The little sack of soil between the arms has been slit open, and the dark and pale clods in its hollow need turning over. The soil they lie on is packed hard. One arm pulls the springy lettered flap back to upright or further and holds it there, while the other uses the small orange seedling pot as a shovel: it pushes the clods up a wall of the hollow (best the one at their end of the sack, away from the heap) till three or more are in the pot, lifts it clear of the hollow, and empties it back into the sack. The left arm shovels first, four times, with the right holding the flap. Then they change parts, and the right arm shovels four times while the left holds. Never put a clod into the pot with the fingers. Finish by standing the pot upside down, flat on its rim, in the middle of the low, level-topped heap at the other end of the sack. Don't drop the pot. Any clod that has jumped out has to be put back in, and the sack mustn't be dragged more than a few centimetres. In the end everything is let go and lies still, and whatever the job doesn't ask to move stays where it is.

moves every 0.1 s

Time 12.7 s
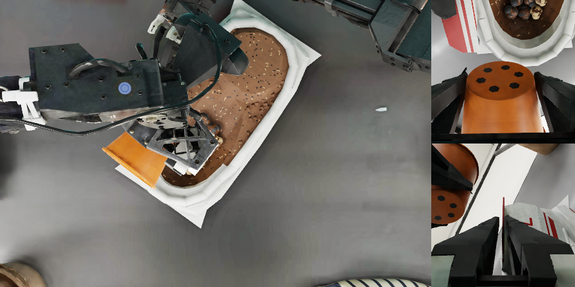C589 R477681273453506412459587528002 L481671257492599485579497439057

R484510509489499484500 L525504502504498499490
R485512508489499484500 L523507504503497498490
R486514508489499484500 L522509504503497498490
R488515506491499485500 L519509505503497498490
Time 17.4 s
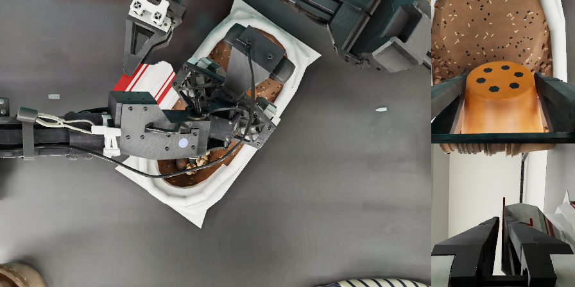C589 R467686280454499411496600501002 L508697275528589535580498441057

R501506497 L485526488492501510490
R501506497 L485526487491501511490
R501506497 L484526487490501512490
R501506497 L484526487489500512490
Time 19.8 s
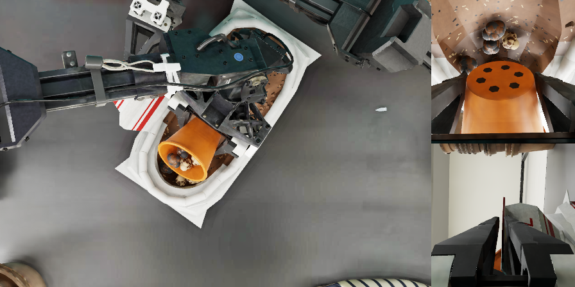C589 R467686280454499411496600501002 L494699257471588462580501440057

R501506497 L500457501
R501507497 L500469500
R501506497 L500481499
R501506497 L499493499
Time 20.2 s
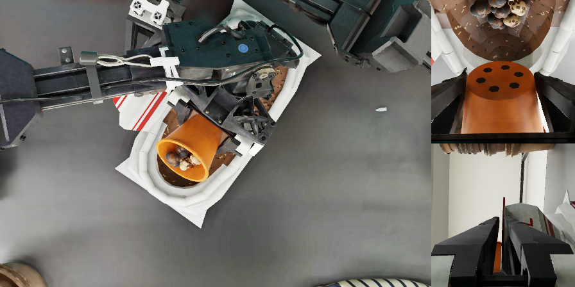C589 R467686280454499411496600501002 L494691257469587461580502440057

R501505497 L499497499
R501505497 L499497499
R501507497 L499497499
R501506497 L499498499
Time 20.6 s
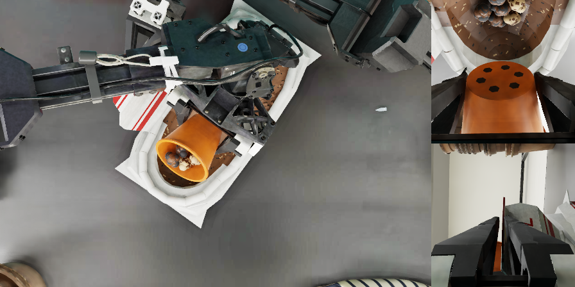C589 R467686280454499411496600501002 L494690257469587461580501440057

R501505497
R501507497
R501507497
R501506497
R501505497
R501506497
R501505497 L502507503507499495490
R501506497 L505513506513498490490
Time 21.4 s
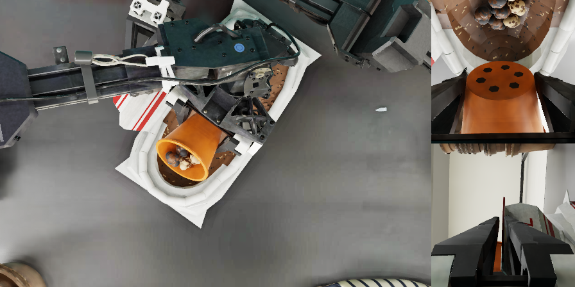C589 R467686280454499411496600501002 L494691258473589464581501442057

R501505497 L506513507517498488490
R501505497 L506510505518500487490
R501506497 L505508503518501487490
R501507497 L505506502519502487490
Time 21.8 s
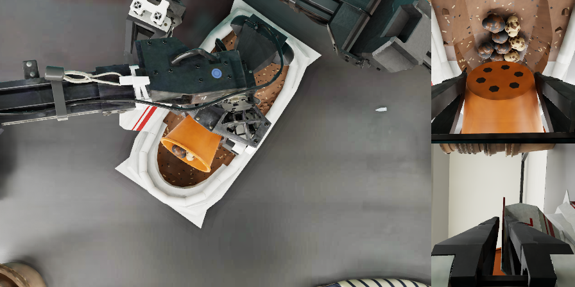C589 R467686280454499411496600501002 L496694261488598484583501444057

R501507497 L505503502519502487490
R501506497 L505501502519502487490
R501506497 L504499502519502488490
R501505497 L504498503519502488490
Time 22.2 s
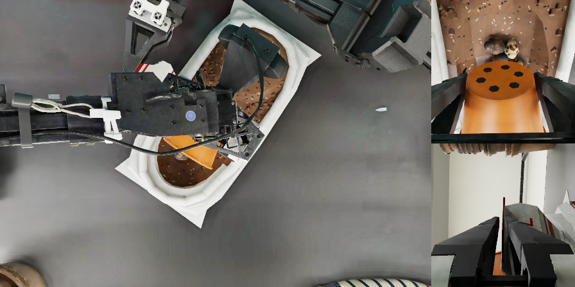C589 R467686280454499411496600501002 L497693263503600507583501445057

R501507497 L505497504519503488490
R501507497 L506496505519503487490
R501505497 L512496511519503487490
R501505497 L517496518519503488490
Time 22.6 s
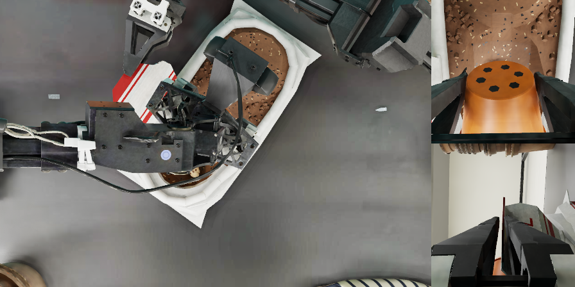C589 R467686280454499411496600501002 L500691267519594528583500445057

R501507497 L521499525516503491490
R501507497 L524502530514503493490
R501505497 L522512525510503496490
R501506497 L519522524506502498490
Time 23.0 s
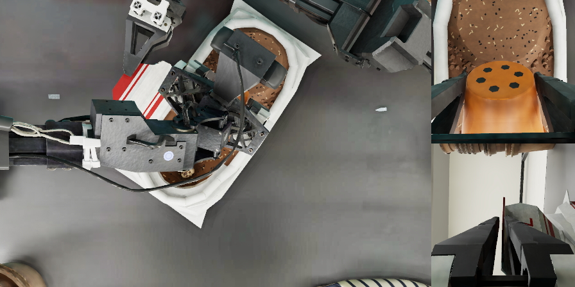C589 R467686280454499411496600501002 L506690275528587540582500443057

R501507497 L512526514503501500490
R501506497 L508525507
R501505497 L503525500500501503490
R501506497 L499526496498502505490
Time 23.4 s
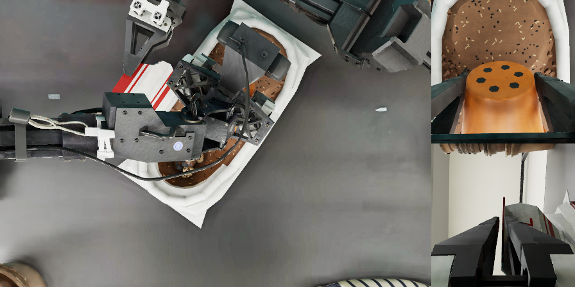C589 R467686280454499411496600501002 L508694277529587540582499443057

R501506497 L495526493496502507490
R501506497 L493526491494502508490
R501505497 L491525489493501509490
R501506497 L490525490493501509490
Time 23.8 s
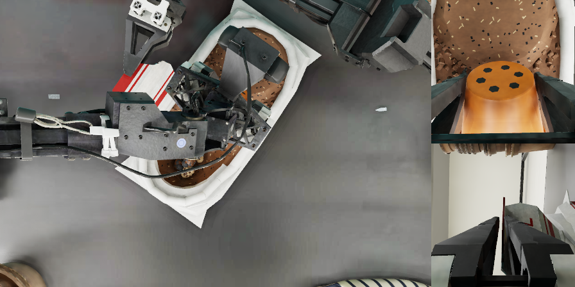C589 R467686280454499411496600501002 L506699273524592532582499443057

R501507497 L490524488492501510490
R501505497 L489525487490501511490
R501505497 L489524486489501511490
R501506497 L490523486489501510490
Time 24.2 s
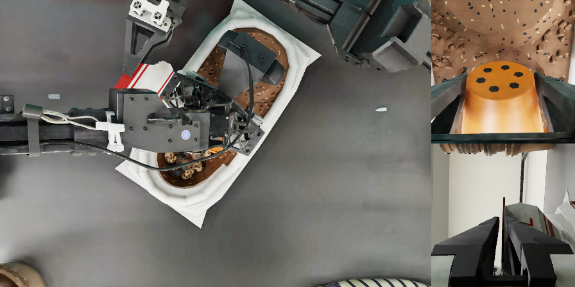C589 R467686280454499411496600501002 L501703269514597520582500443057

R501506497 L491521486489501510490
R501507497 L491520486489501510490
R501507497 L491520485489501511490
R501506497 L491519486489501511490
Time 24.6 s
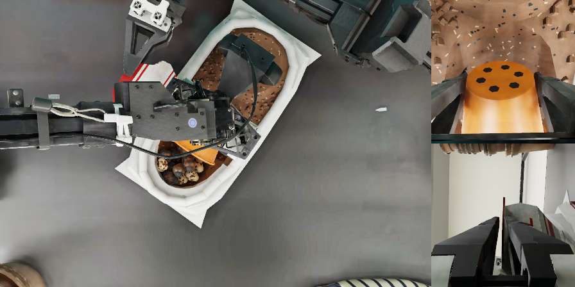C589 R467686280454499411496600501002 L498707264504600506582500443057

R501505497 L490517485489501510490
R501505497 L489515484489501510490
R501506497 L490513484488501510490
R501506497 L490512485488502511490
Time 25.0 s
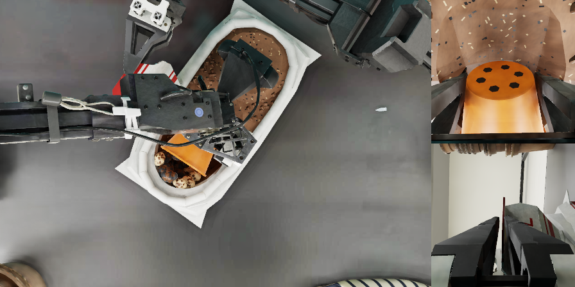C589 R467686280454499411496600501002 L494708259495600492582500443057

R501505497 L492511488488501510490
R501506497 L494510489488501510490
R501505497 L496508492488501510490
R501505497 L496507494488501511490
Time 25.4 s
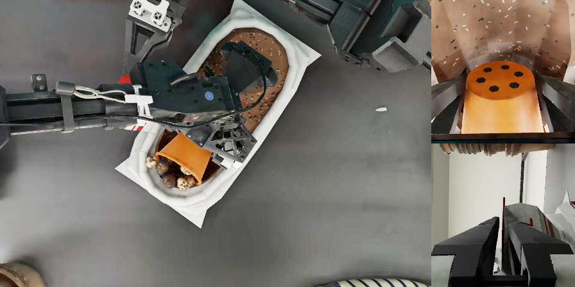C589 R467686280454499411496600501002 L492708255485596478582500443057

R501506497 L497506496488501511490
R501505497 L498505497489501510490
R501506497 L500500500489501510490
R501506497 L502495502488501510490
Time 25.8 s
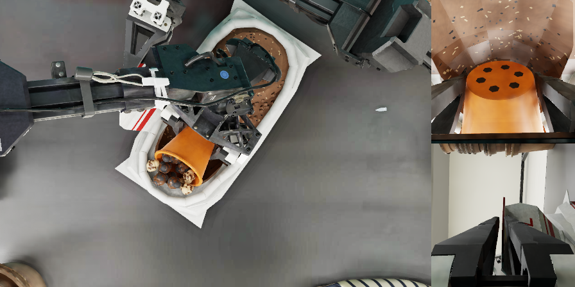C589 R467686280454499411496600501002 L492706255475590465582501443057

R501506497 L504484504491501507490
R501505497 L505475505494501505490
R501506497 L504464504498501502490
R501505497 L503457502500501501490
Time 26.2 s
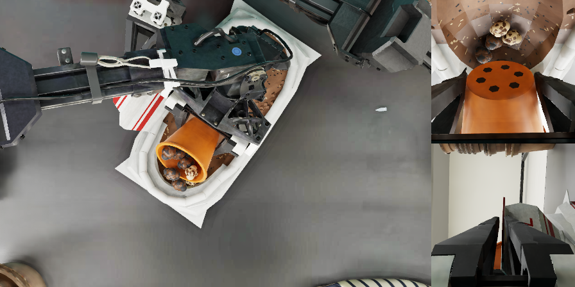C589 R467686280454499411496600501002 L493696256470586460582501443057

R501505497 L503470501
R501505497 L502483501
R501506497 L502495500
R501506497 L502498500
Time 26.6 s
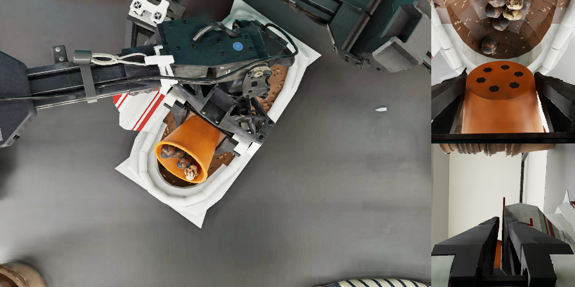C589 R467686280454499411496600501002 L493690257470587460582501442057

R501506497 L502498500
R501505497 L502498500
R501505497 L502499500
R501507497
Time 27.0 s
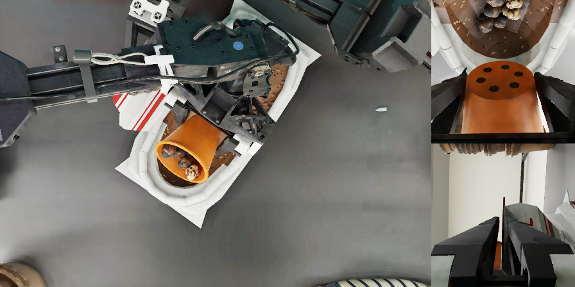C589 R467686280454499411496600501002 L494689257471587460582501442057

R501506497
R501505497
R501505497
R501506497
R501507497
R501506497
R501506497 L502508503507500496490
R501505497 L505515508513500491490
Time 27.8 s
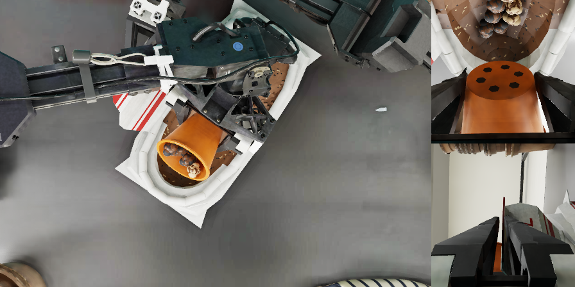C589 R467686280454499411496600501002 L494691258474589464582501443057

R501506497 L505514508517500488490
R501506497 L504510506518500487490
R501505497 L503505505518500487490
R501506497 L502503505518501487490
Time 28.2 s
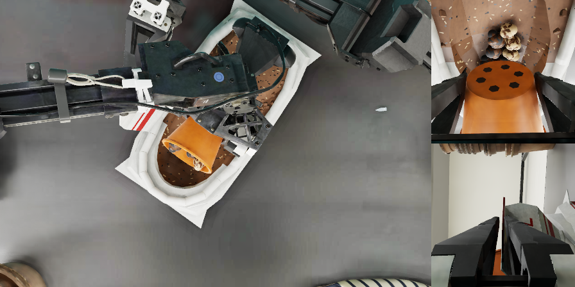C589 R467686280454499411496600501002 L496694261488598484582501443057

R501506497 L502500505518501487490
R501505497 L502499505518501487490
R501506497 L502497505519501487490
R501507497 L502497504519501488490
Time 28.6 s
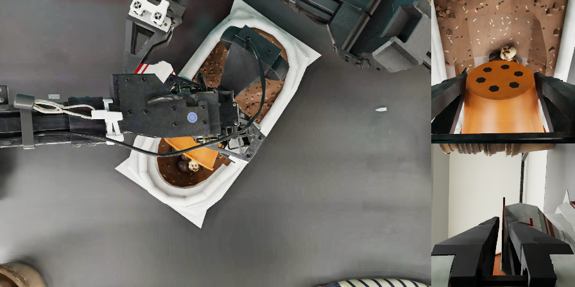C589 R467686280454499411496600501002 L498693263503600507583501444057

R501505497 L503496505519502488490
R501505497 L504496507519502487490
R501505497 L508495515518502487490
R501506497 L513494522518502488490
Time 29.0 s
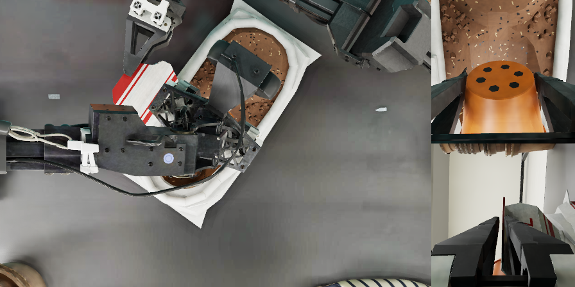C589 R467686280454499411496600501002 L500691266519594528583500444057

R501507497 L518498529516502491490
R501505497 L521501533513502493490
R501505497 L518512529509501496490
R501505497 L515521527506500498490
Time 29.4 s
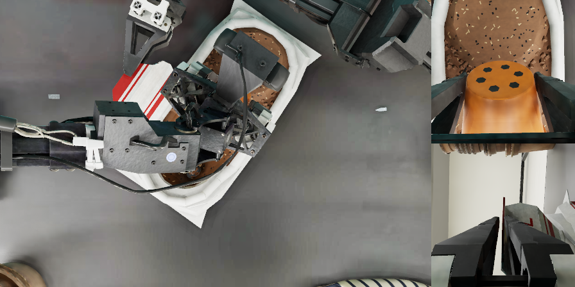C589 R467686280454499411496600501002 L507690274528587540582500442057

R501505497 L509525517
R501506497 L504525509501501502490
R501506497 L499524502499501503490
R501506497 L495525499497500505490
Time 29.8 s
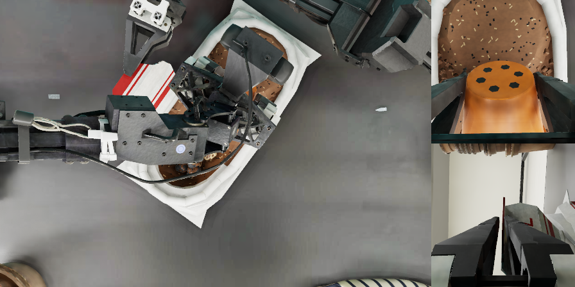C589 R467686280454499411496600501002 L509695276529587540582499442057

R501506497 L492524497495500507490
R501505497 L489524495494500508490
R501506497 L488523494493500508490
R501506497 L488522493492500509490
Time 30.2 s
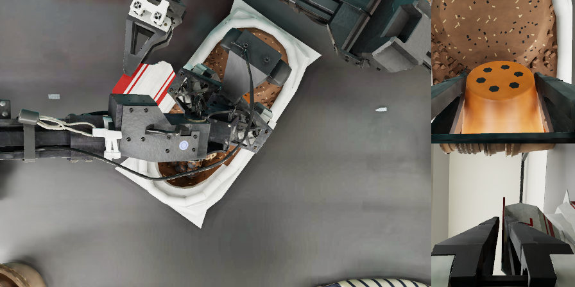C589 R467686280454499411496600501002 L506699273523592532582499443057

R501506497 L486523491491500510490
R501505497 L486523490490500510490
R501505497 L488522489489500510490
R501506497 L488521489489500510490
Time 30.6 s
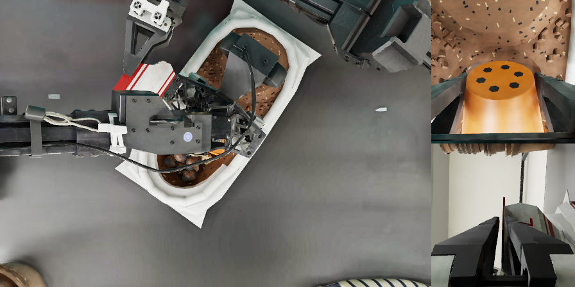C589 R467686280454499411496600501002 L502704268514597520582500442057

R501506497 L488520489489500510490
R501506497 L488519489488500510490
R501505497 L488517489488500510490
R501505497 L488517489488500511490
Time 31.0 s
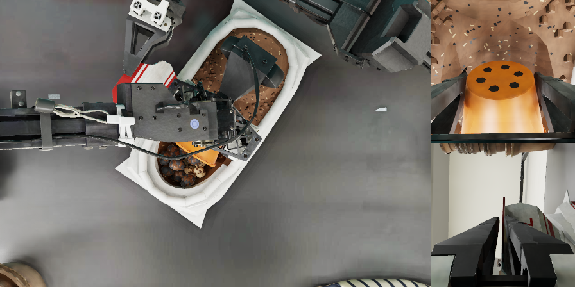C589 R467686280454499411496600501002 L498707263504600506582500442057

R501506497 L488516487489500511490
R501506497 L488515487489500510490
R501505497 L487512487488500510490
R501505497 L488510487488500510490
